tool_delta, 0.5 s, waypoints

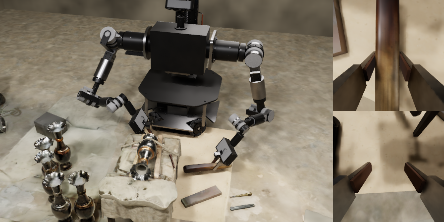R -103 1264 1575, 49 87 -12, -24 1 -97, 58. L 276 1367 1428, -53 85 -8, -18 -2 98, 35. Camera 1426, 0 56 83, 100 0 0

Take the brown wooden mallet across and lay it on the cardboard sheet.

R500500499499500501499 L522452537518500475465
